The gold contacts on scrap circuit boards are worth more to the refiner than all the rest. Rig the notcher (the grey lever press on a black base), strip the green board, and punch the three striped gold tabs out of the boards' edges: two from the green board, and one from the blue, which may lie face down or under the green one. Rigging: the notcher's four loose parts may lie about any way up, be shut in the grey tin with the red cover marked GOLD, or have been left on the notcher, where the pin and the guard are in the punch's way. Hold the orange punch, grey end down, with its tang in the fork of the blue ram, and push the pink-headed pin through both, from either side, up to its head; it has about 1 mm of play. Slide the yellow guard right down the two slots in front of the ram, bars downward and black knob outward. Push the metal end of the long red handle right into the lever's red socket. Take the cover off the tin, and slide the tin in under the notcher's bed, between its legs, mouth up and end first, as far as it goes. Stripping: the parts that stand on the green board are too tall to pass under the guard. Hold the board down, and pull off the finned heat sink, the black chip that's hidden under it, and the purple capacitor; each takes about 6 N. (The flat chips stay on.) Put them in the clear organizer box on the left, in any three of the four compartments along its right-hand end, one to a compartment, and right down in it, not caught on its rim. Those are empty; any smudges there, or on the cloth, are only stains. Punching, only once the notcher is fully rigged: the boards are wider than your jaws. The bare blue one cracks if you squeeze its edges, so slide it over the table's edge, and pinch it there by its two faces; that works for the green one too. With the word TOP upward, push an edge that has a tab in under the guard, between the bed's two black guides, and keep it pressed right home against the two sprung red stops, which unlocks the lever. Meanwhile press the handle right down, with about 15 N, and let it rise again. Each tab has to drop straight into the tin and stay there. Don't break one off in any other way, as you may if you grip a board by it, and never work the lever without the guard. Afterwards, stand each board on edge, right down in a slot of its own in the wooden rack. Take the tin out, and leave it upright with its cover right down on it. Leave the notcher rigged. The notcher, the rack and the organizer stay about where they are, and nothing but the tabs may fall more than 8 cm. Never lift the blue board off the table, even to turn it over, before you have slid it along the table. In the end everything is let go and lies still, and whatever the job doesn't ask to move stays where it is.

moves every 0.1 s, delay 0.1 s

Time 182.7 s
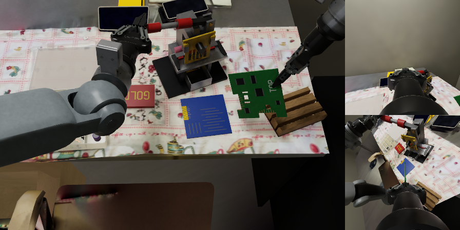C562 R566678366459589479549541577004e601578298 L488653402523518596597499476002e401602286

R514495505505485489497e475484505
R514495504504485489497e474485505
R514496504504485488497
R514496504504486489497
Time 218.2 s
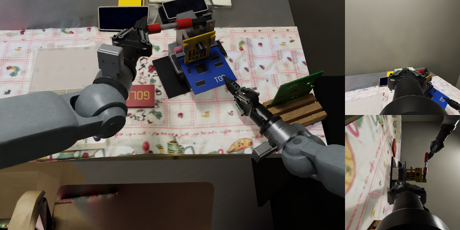C562 R539700388441499581501400500004e627638276 L488654401524517596597499476002e401603285

R506499486 L485483481
R507501482 L485488478
R508501477 L480491474
R509502475 L479492473
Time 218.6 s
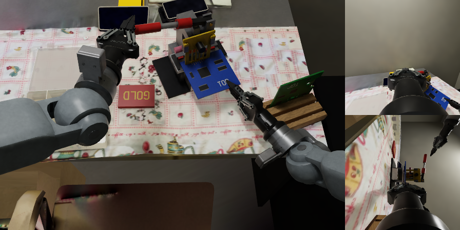C562 R542698382441498581501400499004e630636273 L481647393523517596597499477002e393599276

R510500476497500499497 L481491472
R512498476494500498497 L481491471
R512496477494500498497 L481491472
R514492475490499496497 L490495484
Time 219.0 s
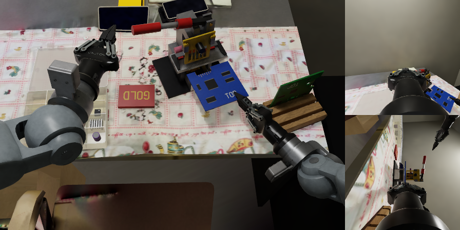C562 R546698373441504581499400504004e636631266 L471643382523517596597499477002e384598265

R518491471484499494497 L498499494
R512488482490500497497
R508487480491500498497
R514491473486500495497
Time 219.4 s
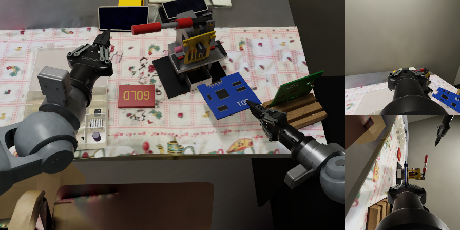C562 R553696364442522578492403521004e643620255 L470642379523517596597499477002e382598261

R514490482491500496497
R509487482490499497497
R515490475485500495497
R513487485492501497497
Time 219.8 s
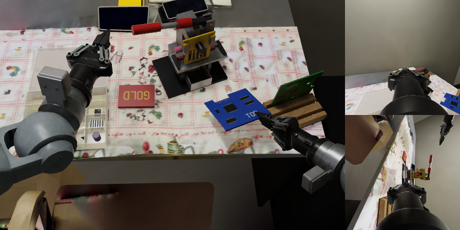C562 R559694355444541572485410540004e647613243 L470642379523517596597499477002e382598260

R509488487491499497497
R517491482485499494497
R524483489485501493497
R521483491484500494497
